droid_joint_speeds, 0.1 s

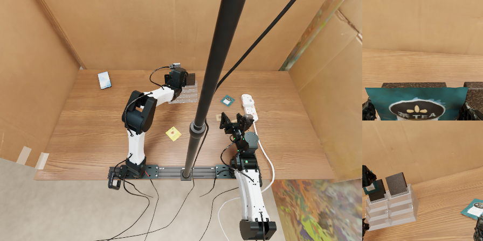R joints 0 2 1 0 -9 20, 242 -220 202, 99 15 -3, 13 -93 -35, 86. L joints -27 115 78 7 -27 -15, 531 65 175, 89 4 -45, 5 -100 1, 67. Camera -170 41 899, 48 -1 -88, -1 -100 1

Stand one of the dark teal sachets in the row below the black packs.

[0.00, 0.00, 0.00, 0.00, 0.00, 0.00, 0.00, -0.01, 0.01, -0.04, 0.03, -0.02, 0.00, 0.27]
